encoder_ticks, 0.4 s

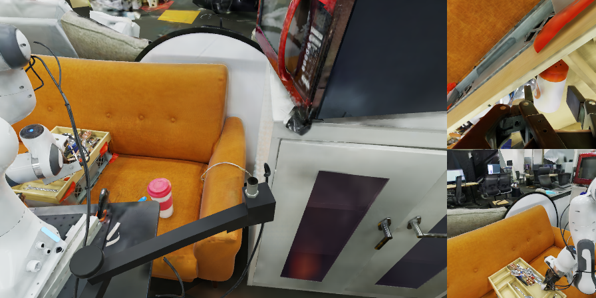R joints 14 67 4 -124 -4 211 -15, 472 174 204, 30 17 -94, -54 84 -2, 42. Camera -339 -469 1073, 73 -4 -68, -6 -100 0
2205,2814,2089,638,2000,4448,1872,42

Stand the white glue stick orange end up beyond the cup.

2203,2837,2089,665,1993,4446,1867,41
